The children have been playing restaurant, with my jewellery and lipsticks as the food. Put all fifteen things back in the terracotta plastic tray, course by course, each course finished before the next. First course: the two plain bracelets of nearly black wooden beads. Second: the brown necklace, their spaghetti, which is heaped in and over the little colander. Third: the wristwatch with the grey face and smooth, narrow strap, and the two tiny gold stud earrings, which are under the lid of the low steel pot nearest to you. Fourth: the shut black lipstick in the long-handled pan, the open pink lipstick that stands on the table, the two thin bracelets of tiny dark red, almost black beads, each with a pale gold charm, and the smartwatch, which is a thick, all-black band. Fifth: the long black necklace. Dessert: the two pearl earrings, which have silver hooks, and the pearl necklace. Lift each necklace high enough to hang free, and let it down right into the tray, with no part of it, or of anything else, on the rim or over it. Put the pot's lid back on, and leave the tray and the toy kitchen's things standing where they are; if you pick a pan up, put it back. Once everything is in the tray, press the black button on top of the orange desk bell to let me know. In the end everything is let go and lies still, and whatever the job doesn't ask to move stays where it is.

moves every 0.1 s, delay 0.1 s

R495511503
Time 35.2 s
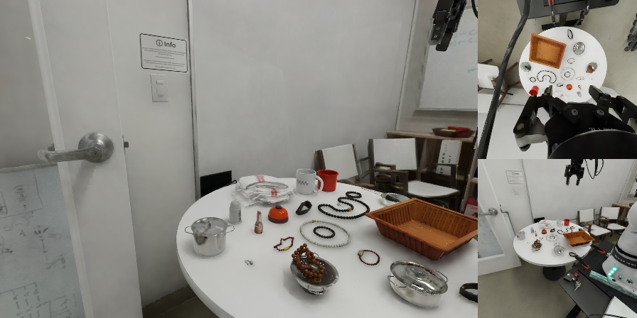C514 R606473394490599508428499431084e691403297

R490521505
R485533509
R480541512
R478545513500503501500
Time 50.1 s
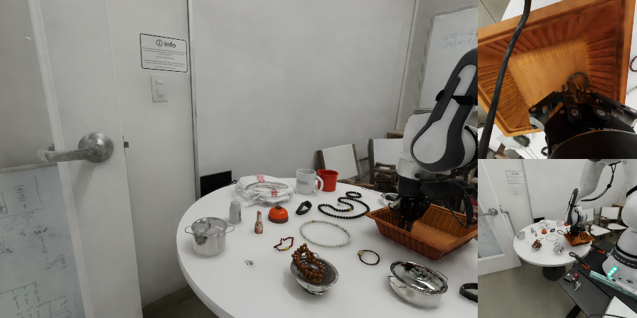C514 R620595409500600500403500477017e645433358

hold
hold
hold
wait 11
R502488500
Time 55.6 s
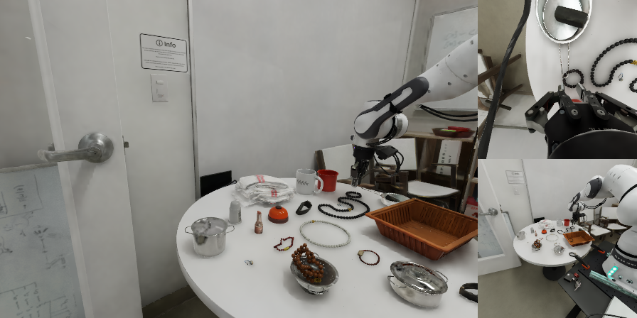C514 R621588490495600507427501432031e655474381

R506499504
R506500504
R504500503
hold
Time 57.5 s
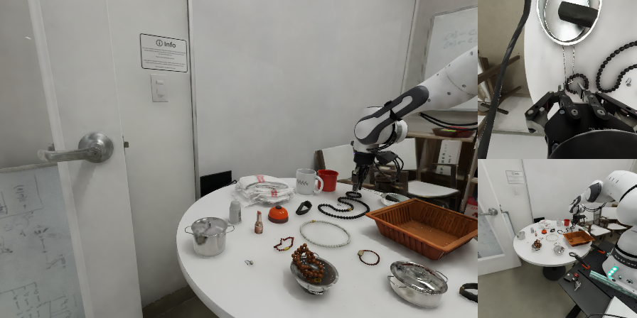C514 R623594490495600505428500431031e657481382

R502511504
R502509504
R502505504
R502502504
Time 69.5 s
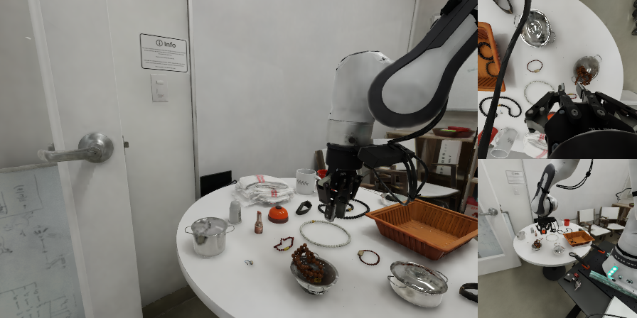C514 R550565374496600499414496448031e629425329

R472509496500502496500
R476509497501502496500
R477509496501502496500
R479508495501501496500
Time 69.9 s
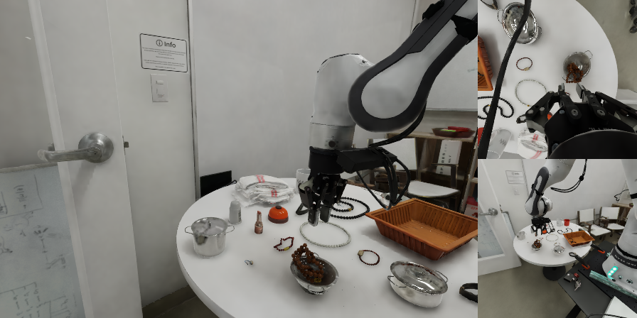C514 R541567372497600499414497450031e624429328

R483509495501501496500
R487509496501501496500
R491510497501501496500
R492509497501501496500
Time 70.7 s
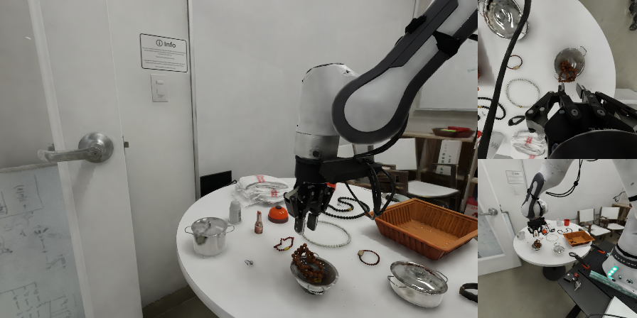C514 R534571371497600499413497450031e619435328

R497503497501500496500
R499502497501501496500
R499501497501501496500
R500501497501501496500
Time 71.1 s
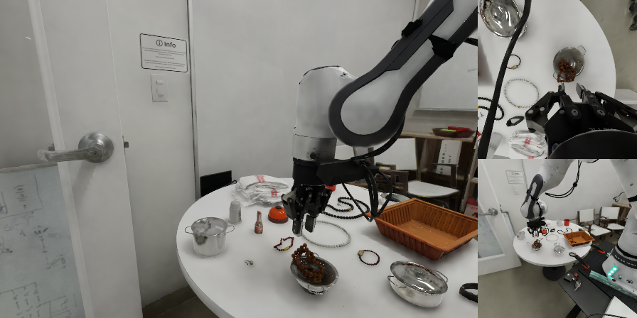C514 R533572370497600499413497450031e618436329

R500501497501500496500
R500501498501500497500
hold
R501501502
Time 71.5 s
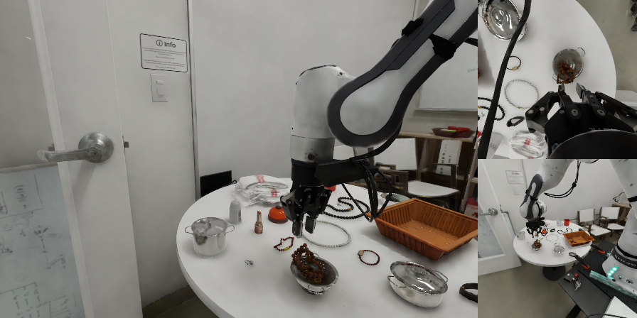C514 R533572369499600499413499450031e618436328

R502500503
R501500502
hold
hold
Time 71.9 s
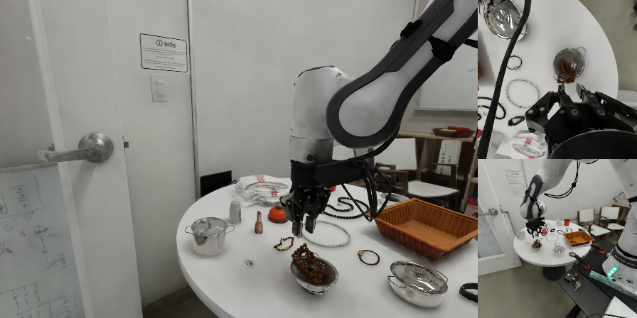C514 R533573370500600500413500450031e617437328

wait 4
R503508500500500500491
R505516500500500500491
R506518500500500500494
R504520501
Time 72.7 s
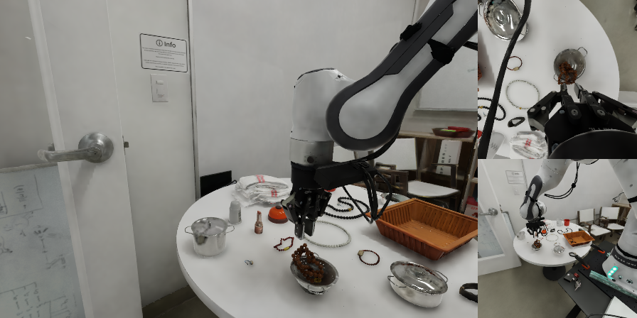C514 R534575369502600499413501450021e617438328

R501518502
R499515503
R497513503
R497512503500500503500
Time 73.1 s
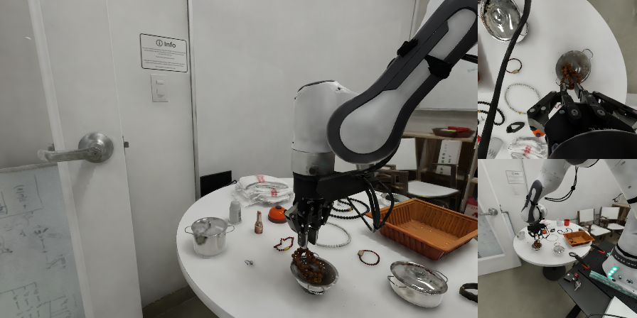C514 R536580369503600499413502450022e615440328

R496509503500500503500
R496509503500500503500
R495510503500500503500
R495508503500500503500
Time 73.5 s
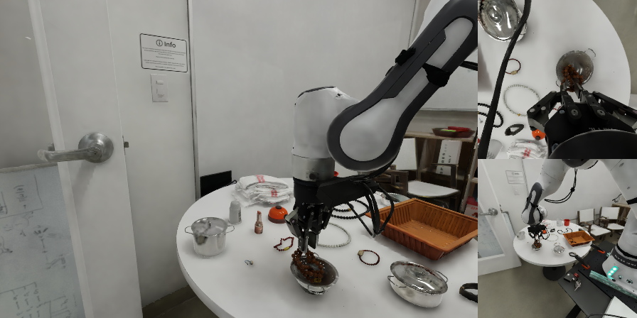C514 R536582369503600499413503450022e615441329

R495507503500500504500
R495504503500500504500
R495503502500500503500
R496502502500500503500
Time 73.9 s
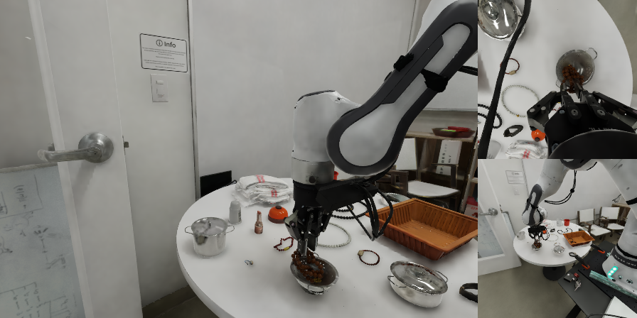C514 R536584369503600500413503450022e614442329

R496501502500500503500
R497501501
R498501500499500502477
R499501499499500501477
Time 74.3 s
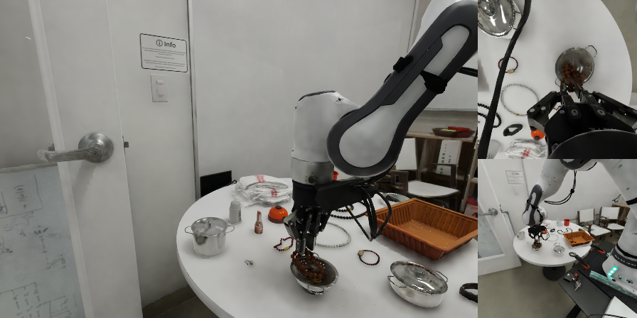C514 R535584370501600501413502450021e614443329

R499501498498500501480
R499500497499500501484
R500500498499500501484
R500500498499500500484
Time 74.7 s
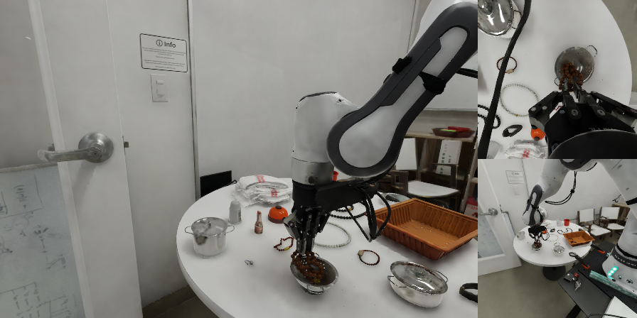C514 R535584370500600500413500451015e614443330

hold
hold
hold
hold
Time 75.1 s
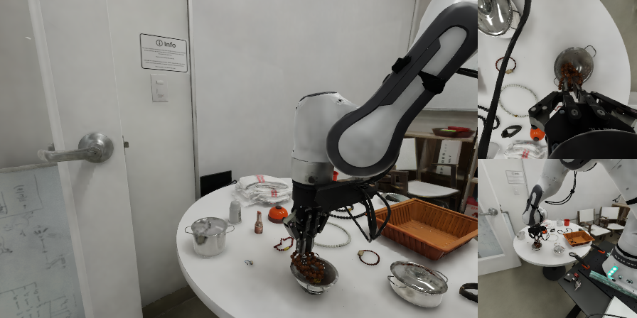C514 R534584370500600500413500451015e614442330

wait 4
R502491498
R502483496
R504465488
R507449479
R510431471
R514420467
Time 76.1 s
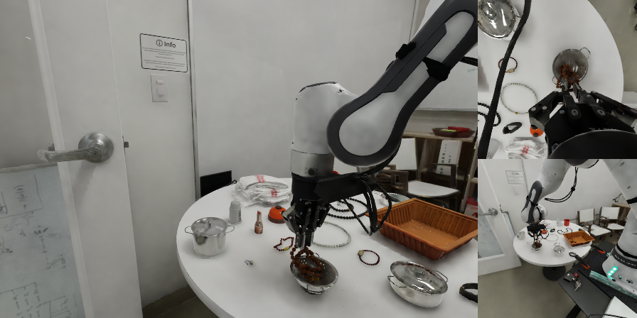C514 R533578368499600499413499450015e616439328

R516437474
R517435482
R517434491502502498490
R516428497502502498490
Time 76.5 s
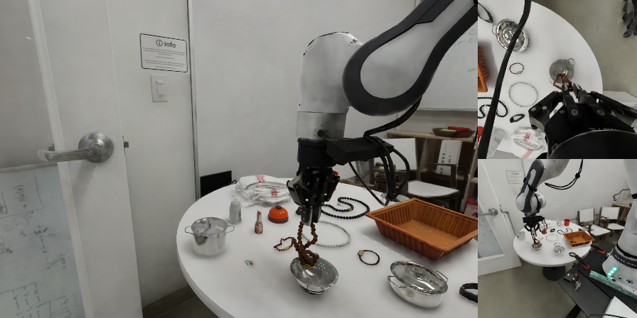C514 R533558361499600497414497449015e625427323

R514421500503502498490
R516422502504502498490
R517426503504502498490
R521439505504502498490
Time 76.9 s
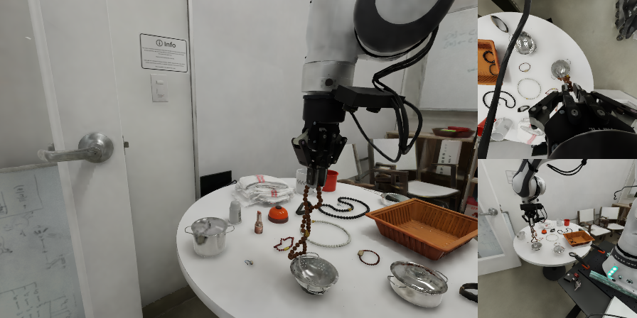C514 R535537360498600496414497448015e634418320

R524450508504503497490
R529467512504503497490
R534479515504503497490
R541489519503502498490
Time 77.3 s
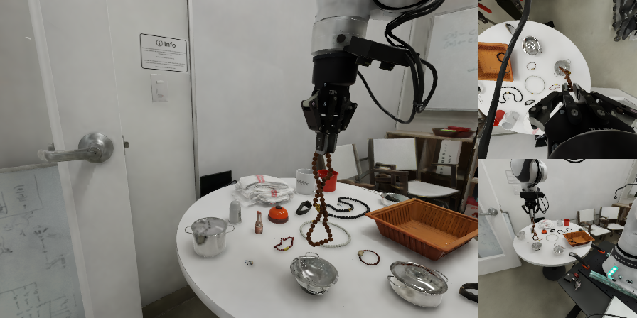C514 R538523361498600496414497449015e641413319

R547494521503502498490
R551495523503501498490
R553495524503500499490
R553495524504500500490
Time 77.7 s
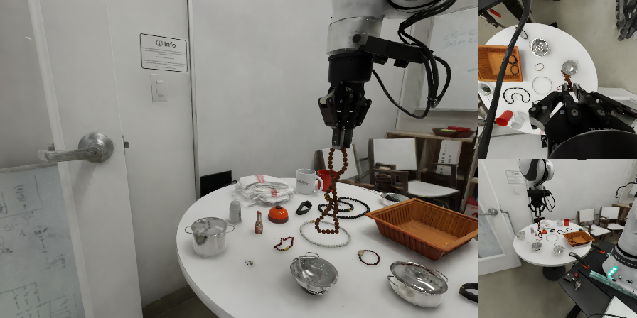C514 R549522368500600496413498451015e647410318

R552495524504500500490
R551495524504500501490
R551495524504499501490
R550495524504499501490
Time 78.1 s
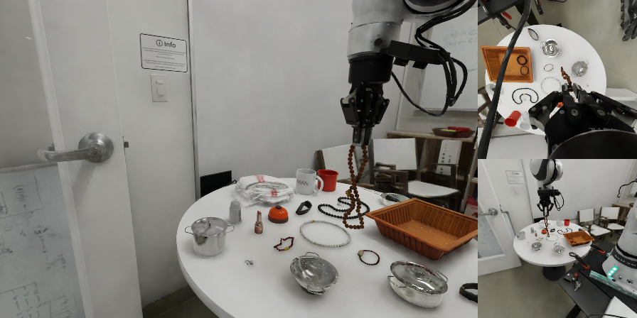C514 R562522375501600496413499451015e654407318

R550495524504499501490
R549496524504500501490
R549496524504500501490
R549496523504500501490
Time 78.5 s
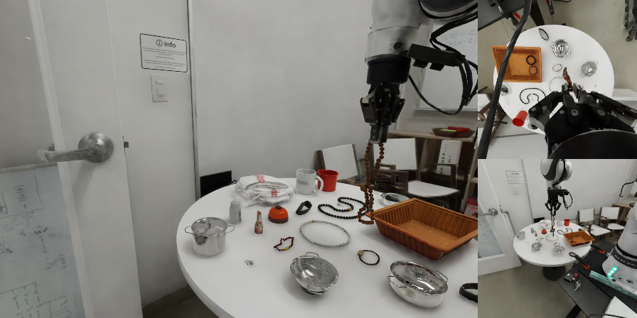C514 R576521382501600496413499451015e661405318

R549496523504499501490
R549496523504499501490
R549496523504499501490
R548496523504500500490
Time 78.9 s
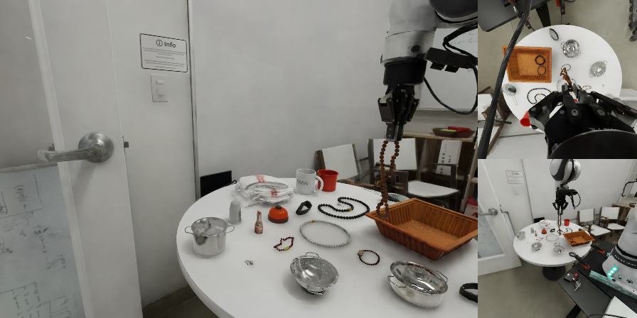C514 R587521388501600496413499451015e666404317

R548496523504500500490
R547496523504500500490
R547496524503499501490
R547497523503499501490
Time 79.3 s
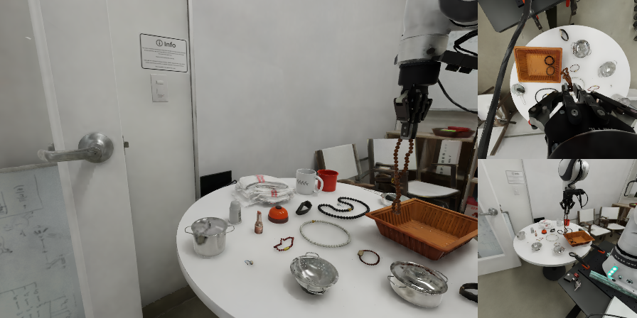C514 R602521396501600496413499451015e672403317

R546498523504499501490
R542505520504500500490
R537511518504500500490
R530523515504500500490
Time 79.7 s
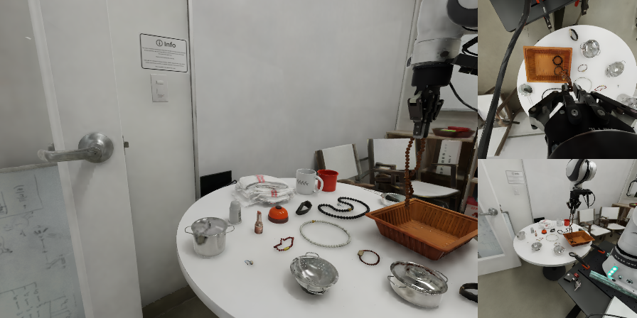C514 R613522402500600496413498451015e675403317

R525532513503499500490
R519541511503499499490
R513547509
R504550506
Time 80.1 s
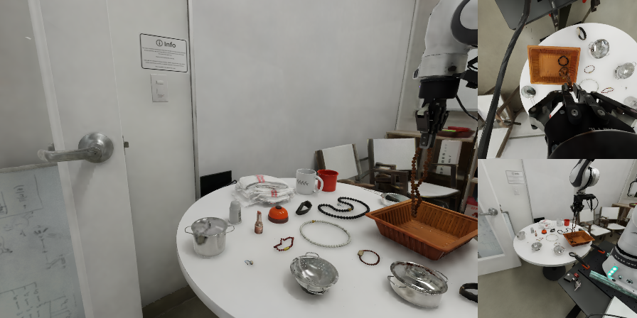C514 R620529405500600498413499450015e675403318

R499551504
R495551502
R492550500
R489549500
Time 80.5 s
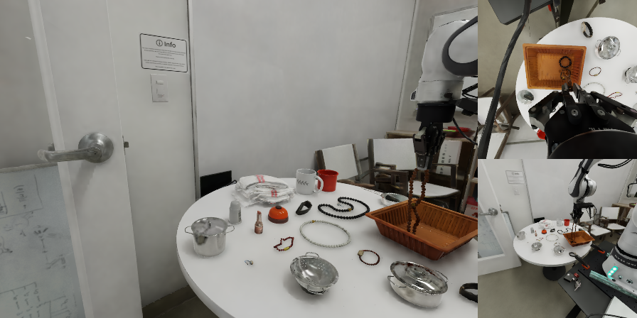C514 R621545404500600498413499450015e665406325

R489549502
R489548507
R489548512
R490547519
